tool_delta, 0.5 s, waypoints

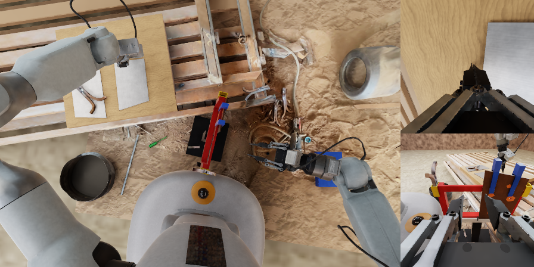R 165 773 12, -95 21 24, 25 1 97, 32. L -283 914 382, -5 95 31, 12 31 -94, 0. Camera 1233, 0 100 8, 100 0 0

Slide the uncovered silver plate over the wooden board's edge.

R500500500500500500499 L499542487500500500500
